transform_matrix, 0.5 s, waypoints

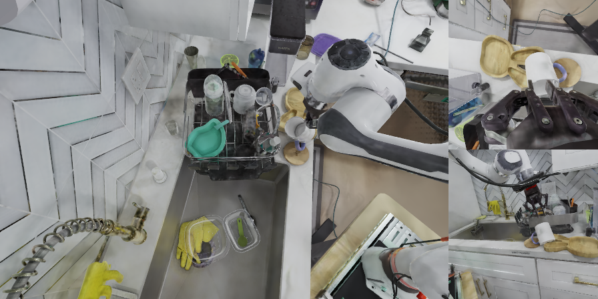R 528 -69 164, 11 -30 -95, -69 67 -29, 29. Camera 379 423 765, 35 -29 -89, -65 -76 0
matrix: -0.718 -0.686 0.113 0.528 -0.683 0.665 -0.302 -0.069 0.132 -0.294 -0.947 0.164; gripper: 0.029

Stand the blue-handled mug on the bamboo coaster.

matrix: -0.726 -0.687 -0.008 0.565 -0.601 0.641 -0.477 -0.069 0.333 -0.342 -0.879 0.149
